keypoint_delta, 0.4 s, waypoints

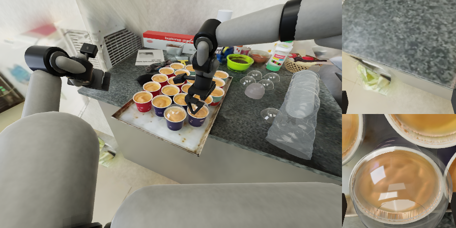R 112 354 409, 0 100 1, 52 -1 85, 88. L -293 296 477, -13 67 73, 98 20 0, 89. Base. Camera 446, 1 70 71, 100 -1 0

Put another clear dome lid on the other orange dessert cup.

R503449498497499495503500503 L500501499500498503500497502 B500500500
